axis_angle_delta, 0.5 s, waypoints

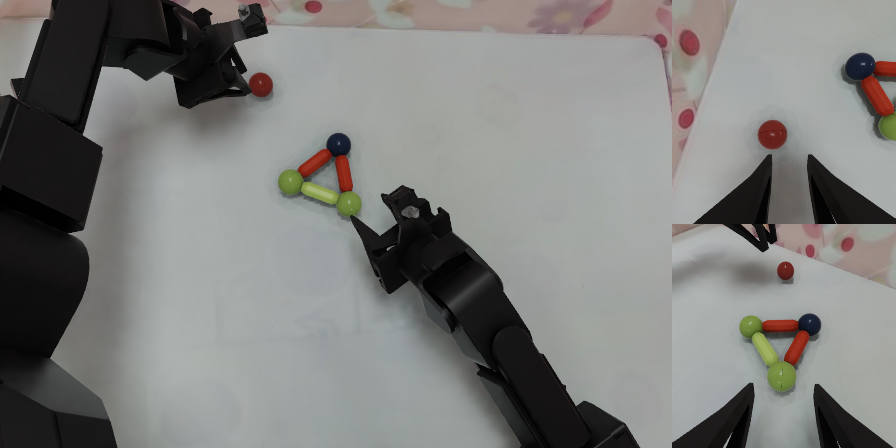R 382 -13 77, 72 44 -54, 53 -85 1, 45. L 569 142 76, 7 -55 -83, -99 -16 2, 28. Camera 201 100 790, 23 -9 -97, -8 -99 7

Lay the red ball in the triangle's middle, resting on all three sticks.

right position: 0.0 0.0 0.0; gripper: 4.6
left position: 0.7 0.3 -1.4; rotation: -0.02 -0.06 1.00 15.3; gripper: 2.9
